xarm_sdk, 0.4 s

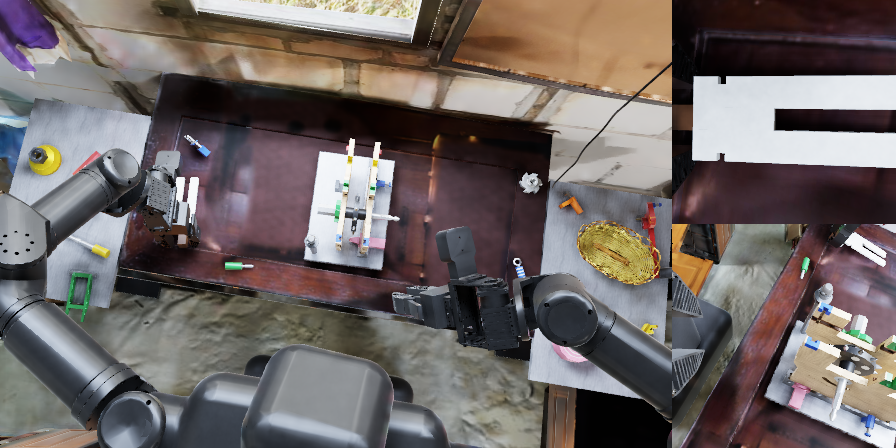R 248 -114 290, 8 48 -87, 43 -81 -41, 24. L 314 365 22, -26 -4 -97, 15 -99 0, 42. Camera 148 -8 1376, 19 3 -98, 16 -99 0
right.set_servo_cartesian([248.3, -114.4, 289.7, -154.9, -15.7, 20.8])
right.set_gripper_position(214)
left.set_servo_cartesian([314.2, 365.1, 22.3, 179.8, 15.0, 8.7])
left.set_gripper_position(381)

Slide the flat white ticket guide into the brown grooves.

right.set_servo_cartesian([248.3, -114.4, 289.8, -154.9, -15.7, 20.8])
right.set_gripper_position(212)
left.set_servo_cartesian([314.4, 364.7, 21.4, 179.8, 14.9, 8.7])
left.set_gripper_position(0)
